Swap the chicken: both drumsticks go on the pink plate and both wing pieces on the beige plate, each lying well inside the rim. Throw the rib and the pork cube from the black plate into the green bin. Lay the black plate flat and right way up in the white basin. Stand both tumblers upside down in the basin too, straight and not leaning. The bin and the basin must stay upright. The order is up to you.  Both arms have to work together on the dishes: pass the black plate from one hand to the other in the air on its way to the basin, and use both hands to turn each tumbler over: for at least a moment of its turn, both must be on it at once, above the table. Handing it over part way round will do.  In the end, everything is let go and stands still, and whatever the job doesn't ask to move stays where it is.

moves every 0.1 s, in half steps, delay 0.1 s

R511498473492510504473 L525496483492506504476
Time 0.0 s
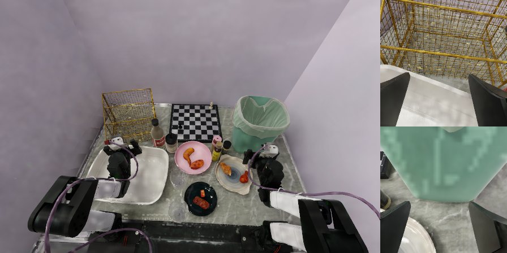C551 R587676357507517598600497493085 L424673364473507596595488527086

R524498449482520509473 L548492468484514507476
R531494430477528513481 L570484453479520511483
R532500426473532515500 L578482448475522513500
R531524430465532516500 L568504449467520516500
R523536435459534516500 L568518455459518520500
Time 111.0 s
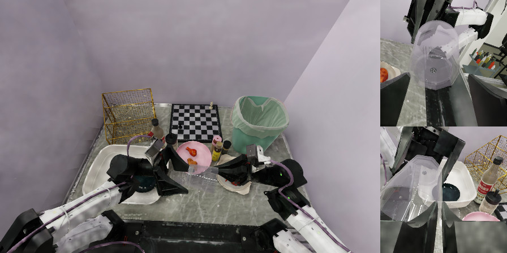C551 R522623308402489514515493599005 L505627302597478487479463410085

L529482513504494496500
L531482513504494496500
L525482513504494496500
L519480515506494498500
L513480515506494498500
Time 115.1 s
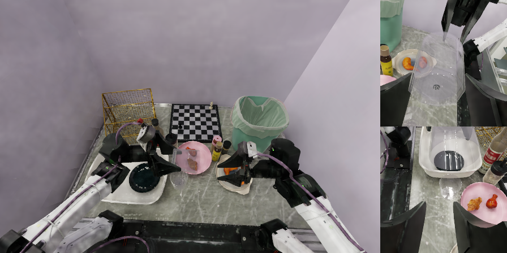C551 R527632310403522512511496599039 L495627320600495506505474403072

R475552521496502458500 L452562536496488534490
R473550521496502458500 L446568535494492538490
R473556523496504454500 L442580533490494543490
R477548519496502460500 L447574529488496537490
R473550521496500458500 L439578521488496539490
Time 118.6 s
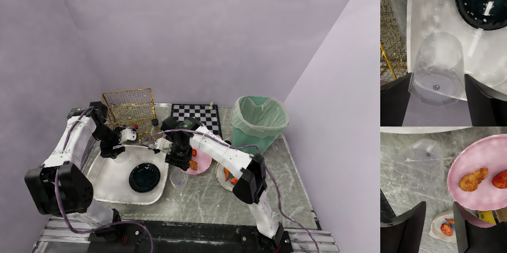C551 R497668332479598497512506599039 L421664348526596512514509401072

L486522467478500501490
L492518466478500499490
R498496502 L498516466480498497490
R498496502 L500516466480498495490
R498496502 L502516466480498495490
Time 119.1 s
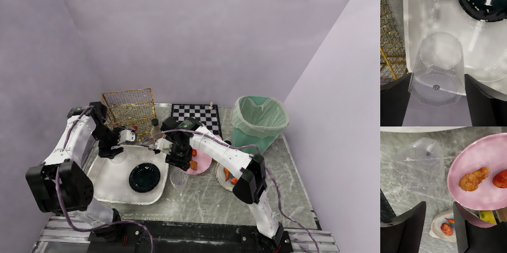C551 R497669332479598497512506599039 L418665348523597510512508401072

R498496502 L504516466480498495490
L504514468482498495490
R498496502 L503508476488498495490
L503504482492498496490
L504504490
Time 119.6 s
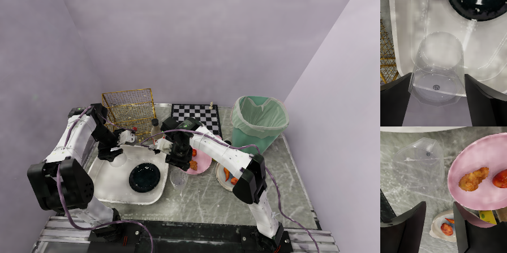C551 R497669332479598497512506599039 L418666345524597504513500401072

L506504496
L506504500
L504504500
L504504500
L504504500
L504502500
L504502500
L504502500
L504504500
L502502500
hold
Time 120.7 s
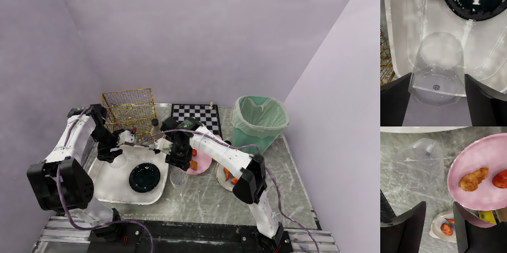C551 R497669332479598497512506599039 L418666344525597502514499401072

hold
hold
R484514503 L500526500
R470528505 L500552498
R464542506 L500570498
R462554506 L498564506
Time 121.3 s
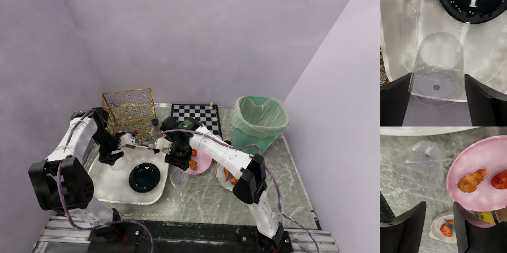C551 R496668333477597498512504599039 L419672342526597499514495401072

R470566503496498496500 L495546518510500504490
R480574503494500492500 L495534520512500503490
R488574503494500492500 L495526518510500504490
R496574498494500490500 L495522514508500502490
R500576494492500490500 L495516512506500502490
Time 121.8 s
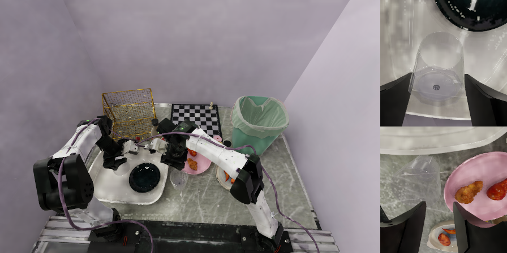C551 R491672334474597500511503599039 L419682342526597500514496401072

R502572494492500490500 L496510510
R500566494494500492500 L496506508
R500562496494500492500 L498502506
R502560494494500492500 L498500506
R502552494494498492500
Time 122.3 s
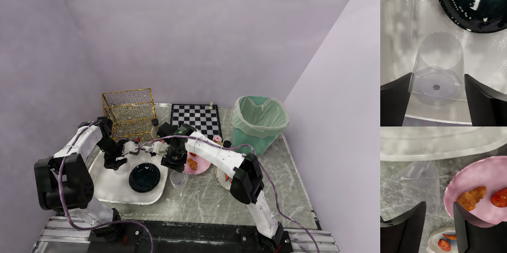C551 R491677334475597500512503599039 L419683343525597502514498401072

R502548494494498492500
R504544492494498492500
R504542492494498492500
R506542490494498490500
R506540490494498490500
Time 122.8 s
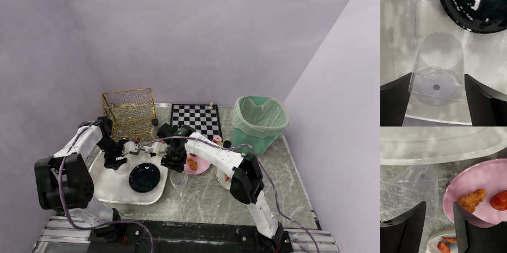C551 R491679334475597500512503599039 L419683343525597502514499401072

R506538492494500490500
R506534494494500492460
R506524496496500494460
R504508498498500498476
hold
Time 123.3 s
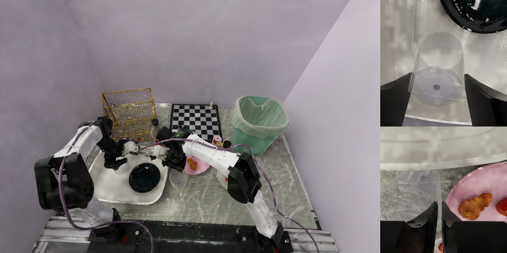C551 R491683333478598497511505599005 L419683343525597502514499401072

hold
hold
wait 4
R508474500 L498500500500500500514
R514446499 L498500500500500500514
R522416499 L500480500500500500513
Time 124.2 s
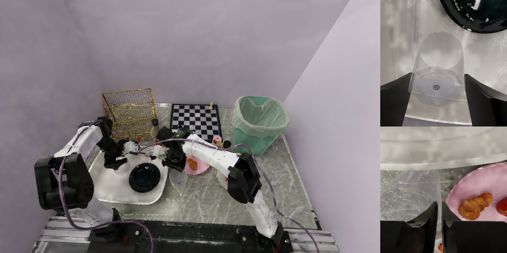C551 R491683333479598497511505599005 L419683343525597502513499401078

R526386501 L500460500
R526384501502500510496 L500442500
R532394492503500514496 L500432496
R537410484503500526496 L501440488
R535400480508500544496 L503448484
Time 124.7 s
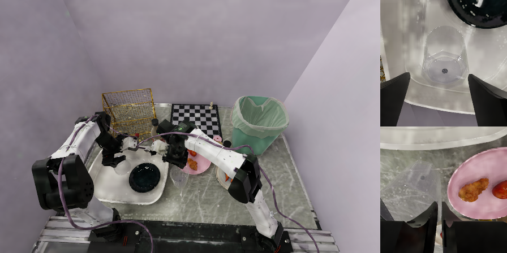C551 R494672332478598496512506599005 L418676345525597504513501401085

R527390479515498559496 L521456489497488488500
R505384488521498571496 L540458498501476476500
R490388494524496575496 L556458507504466464500
R484398497524496575496 L567456513506460458500
R484404497524496575496 L571452515506456454500
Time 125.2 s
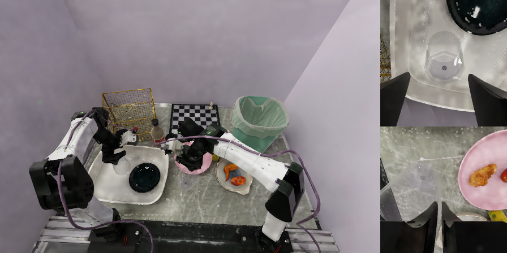C551 R503661325456590500513506599005 L422671346533594506521499402085

R488402495524496575496 L573446519508454452500
R486392495524496577496 L573438521510456451500
R486386493524496577496 L575432520512458449500
R486384491524498577496 L579430516507464446500
R489386488524498577496 L583430510503470442500
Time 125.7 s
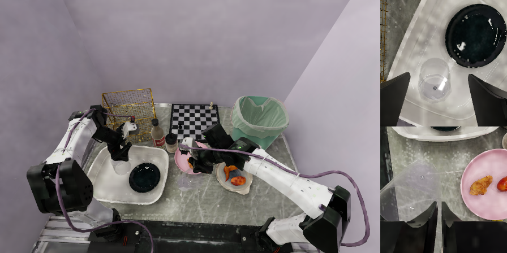C551 R507654321429570506512503599005 L433665348552584517543491410085

R491384486522496577496 L584430502499476438500
R493382486524496577496 L584428498497480436500
R495378484524496577496 L586424490497482434500
R499378480526494577496 L585422484497482434500
R503374478526494575496 L585422474493486432500
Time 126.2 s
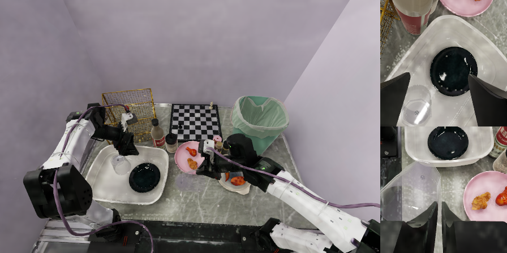C551 R510646316410541512514502599005 L445656349573564525551475418085

R507372478528494575496 L585418470493490434500
R509370476530496575496 L586416462489498434500
R515372473530496573496 L588416454485504437500
R511384479527496557496 L568432463490506450500
R513384479527496555496 L564434455488510451500
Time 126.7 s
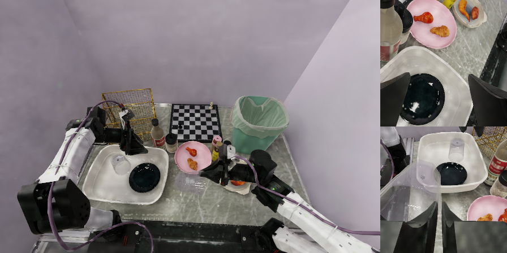C551 R513638311401507515515501599005 L457646344588539527544453424085

R515388479527498553496 L562434447486510449500
R517408481524500543496 L552444451488510457500
R515418487522500533496 L553438441490512454500
R512422493521502525496 L553432439490514450500
R510436498517502519496 L545446446490512458500
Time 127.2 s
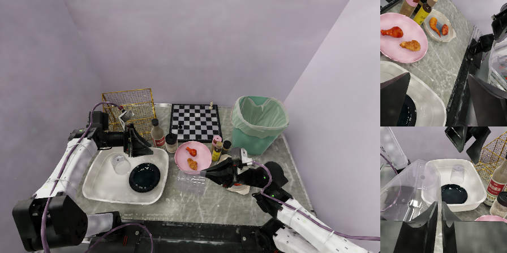C551 R514630308402487513513498599005 L466639337595519523530437428085

R508450498515502513496 L543438440494516466500
R508456500513504511496 L545430436499520470500
R508460500512504509496 L544436426497520474500
R506468500508502508496 L546438414497522476500
R502478504506502506496 L545442400497522476500
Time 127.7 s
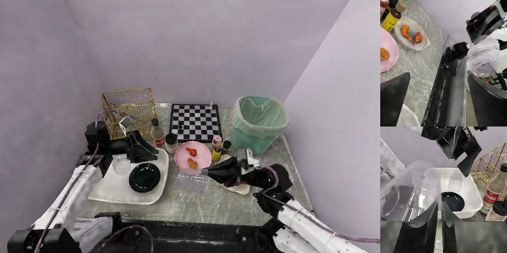C551 R515625308403481512513494599005 L474634328599503517513427433085

R500486504 L545442394497520478500
R498490504 L534450410501514482500
R498494504 L534454424501510482500
R498496504 L530462453501504484500
R498498504 L532476466495502484500
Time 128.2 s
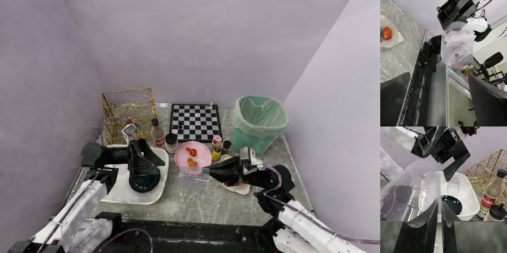C551 R515622308403478512514492599005 L481628312600494503497425434085

R498502504 L531482474493498484500
R500502502 L523484485495494486500
R500502502 L522486493497494486500
L520486499497492488500
L520490501495492488500
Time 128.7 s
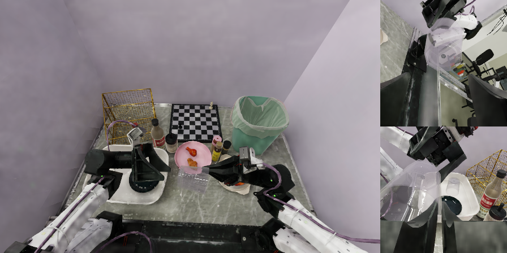C551 R515622308403478512514492599005 L485626306599490498490424436085

L522494503495492488500
L522496505496492490500
L520496505496492490500
L514498509496492492500
L509498512498490492500
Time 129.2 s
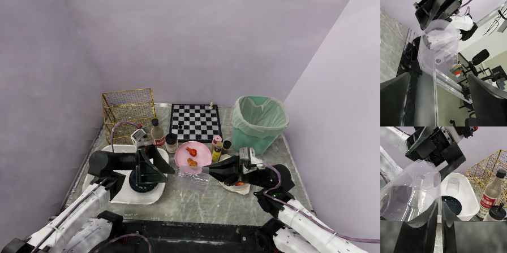C551 R515622308403478512514492599005 L489625305599487496487423437085

L505500514498490494500
L504500510498492494500
L504500510500492494500
L504500510500492494500
L504498506500494494500
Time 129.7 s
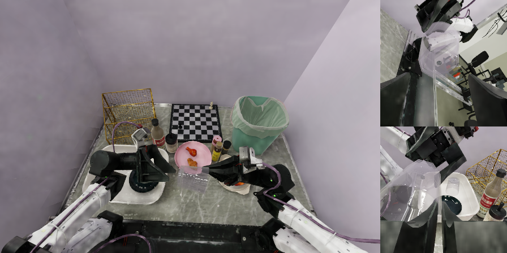C551 R515622308403479512514492599005 L489625306599486498487422438085

L502496504500496496500
L500496502
hold
hold
hold
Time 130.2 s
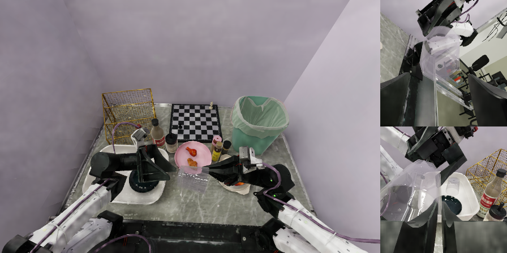C551 R515623308403479512514492599005 L490625306599484500487423438085

hold
hold
L516504495
L529506489
L541506488
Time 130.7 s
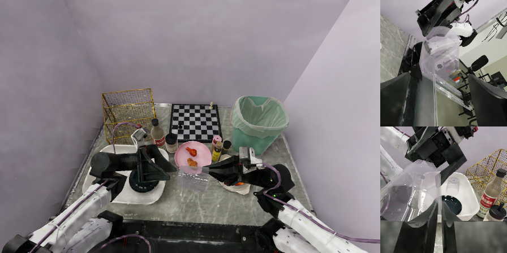C551 R515623308403479512514492599005 L491625306599483500487422438085

L542502492
L534498500504494500500
L526492503506492500500
L520486505508492500500
L520484503510494500500
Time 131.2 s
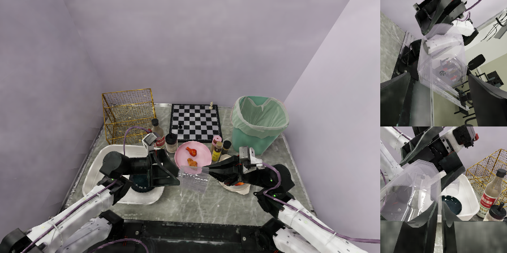C551 R515623308403479512514492599005 L498628303599485499487420442085

L518480501510496498500
L520478501512498497500
L520478501510498498500
L516478503510498498500
L508478504510498498500
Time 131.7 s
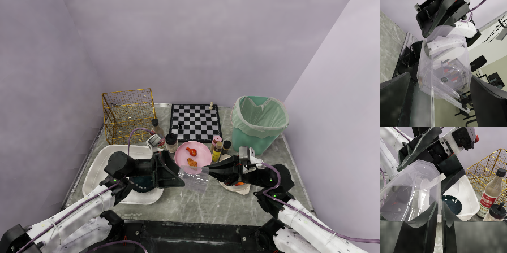C551 R515623308403479512514493599005 L501628303599485500488420441085

L504478506510498498500
L502478506510498498500
L502478506510498498500
L502478506510498498500
L502480504508498498500
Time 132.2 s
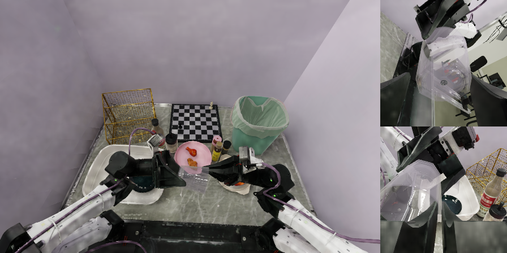C551 R515623308403479513514493599005 L502628303599485500488421440085

L502488500506500500500
L500494498
L500498496
L500498494
L500498494
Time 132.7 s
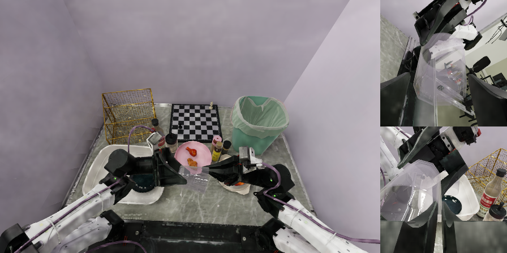C551 R515623308403479513514493599005 L502626304599485501489422438085

L500498494
L498496496
L498496496
L498496496
L498496496
L498498496
hold
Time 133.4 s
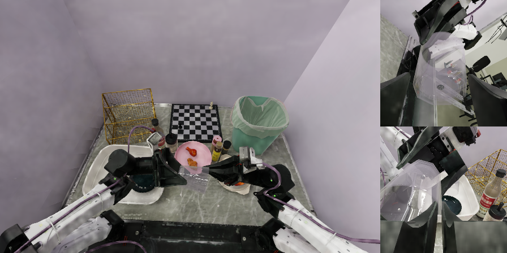C551 R515622308403479512514492599005 L502626304599485501488422438085

hold
hold
L500500500500500500460
L500500500500500500460
L500500500500500500460
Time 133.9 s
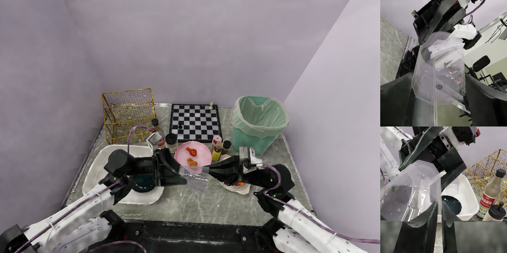C551 R515622308403479513515492599005 L502625303599485500488423438071

L500502502500500500460
L500502502500500500460
L500502502500500500460
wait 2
R500500500498500500536
R500500500498500500536
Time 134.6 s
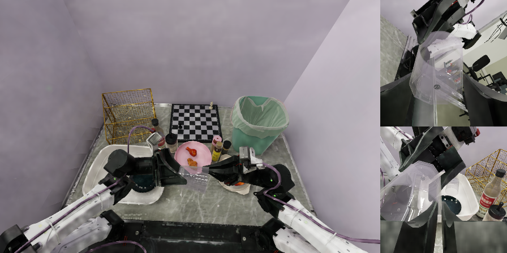C551 R515622308403479513515492599007 L502625303599485500488423438069

R500502500498500498530
R500504500
R500506502
R498508502
R498512502
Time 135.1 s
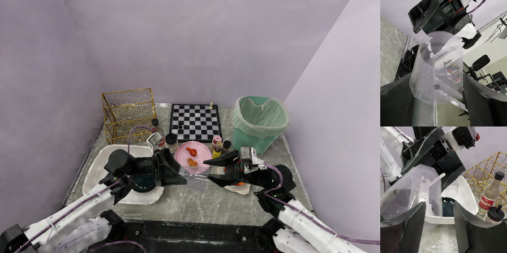C551 R515621308403478512515491599040 L502626303599485500488423438069

R520510497
R544508494
R560502495500510500500 L476504505500498502490
R562504495498514498500 L451506512500496506490
R552518501492522496500 L431518517505486518490
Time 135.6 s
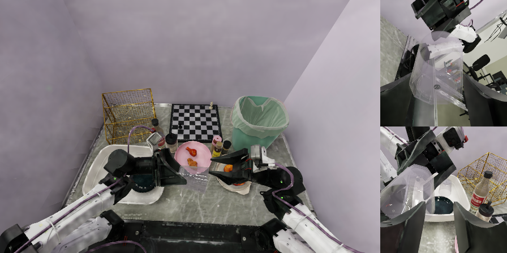C551 R522618310405476519522489597040 L501625304599485500488423437069

R549530514488530495500 L421530514508480532490
R549542528484538495500 L424544506508478542490
R552548540484546495500 L426550508508478548490
R548556548484546495500 L424560512505478552490
R546560548486544495500 L422574510501480554490
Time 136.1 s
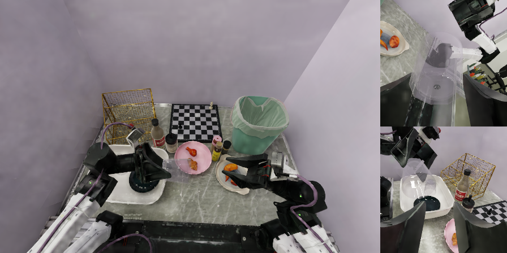C551 R533614309411473536540487591040 L486626310598500517512431429069

R532558541486532495500 L418580502497486556490
R520552533488522495500 L414582494495492556490
R507542524490512494500 L437568481492500542490
R503538518494506494500 L437564475494502542490
R503534514496504494500 L435564471496500544490
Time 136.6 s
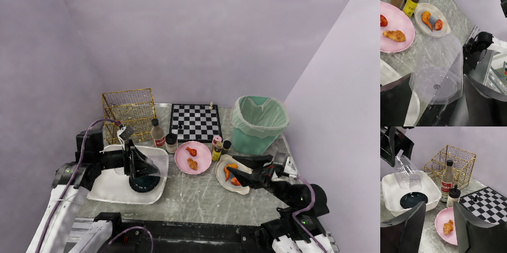C551 R538618313417476551554491584040 L471636317590529532543442431069

R501530512496504496500 L445540473500500536490
R498526510 L437540481500498538490
R500514506 L435544479498500540490
R500506502 L445532483496500532490
L439534483494502538490
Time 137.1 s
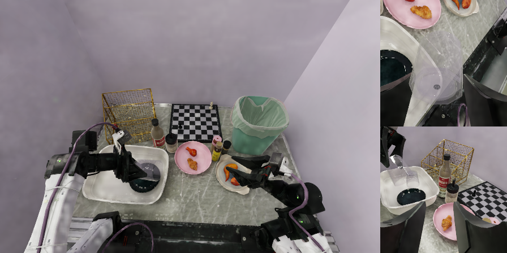C551 R538622315418478553556492583040 L458644317579549536558456432069

L435536479492506542490
L447528481492506534490
L439532481490506537490
L433532479490508541490
L445524479490506533490
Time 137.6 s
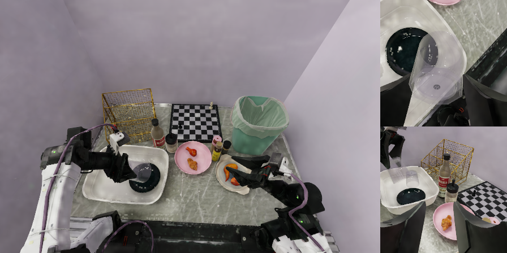C551 R538622315418478553556492583040 L447650319565567536567471431069

L439526481490506537490
L433528481488506541490
L445520481490504533490
L439520483486510535490
L441520483482514535490
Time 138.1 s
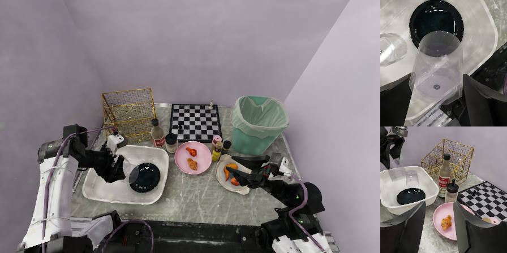C551 R538622315418478553556492583040 L434655319548581533570487430069

L451516484481514529490
L453516482481512527490
L457512478481512525490
L459508478483512525490
L463508478483510523490
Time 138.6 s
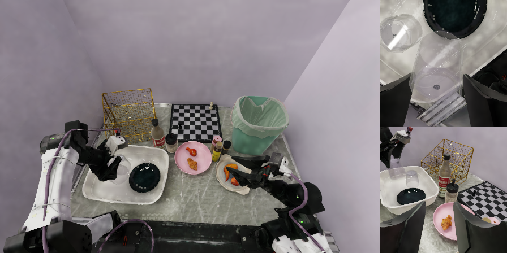C551 R538622315418478553556492583040 L425658321534591526567496426069

L477504475485508515490
L481502477487508513490
L485500479486506509490
L485502479486506509490
L485502481486506509490
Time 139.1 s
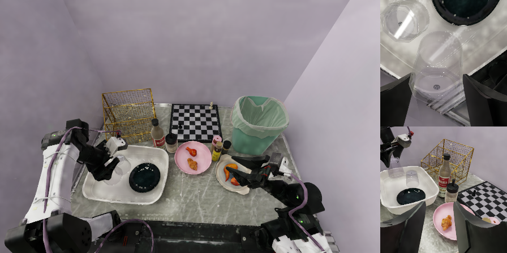C551 R538622315418478553556492583040 L419660321525595521564500423069

L485502481486506511490
L487500481488506509490
L491498480490504506490
L495496482492504502490
L501494482492504500490
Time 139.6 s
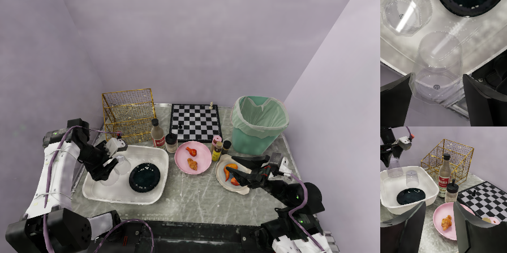C551 R538622315418478553556492583040 L416661321520596517563501422069

L503494482492502500490
L503494482492502498490
L505496482492502498490
L505496482492502498490
L505498482492500498490
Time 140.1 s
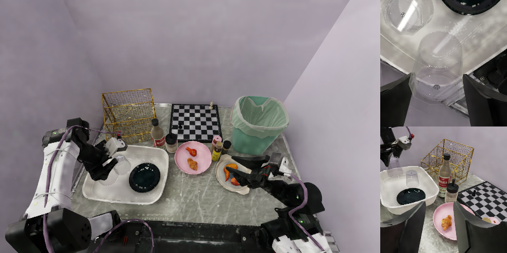C551 R538622315418478553556492583040 L416660321519597517562502421069

L503500486494500498490
L502500492
hold
hold
hold
